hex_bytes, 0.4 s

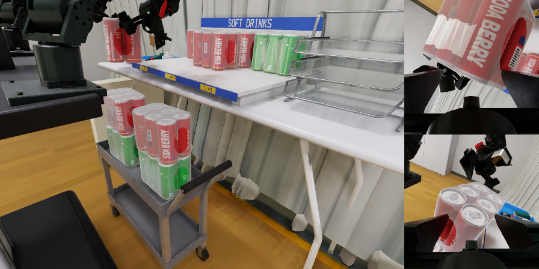R -228 -8 805, -73 24 64, 55 -34 76, 86. L -337 -8 917, 74 40 -54, 37 44 82, 86. Camera 205, 1 45 89, 100 -2 0

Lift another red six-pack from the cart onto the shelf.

7B39068137E27F580700070A8DE81480B7F6810000
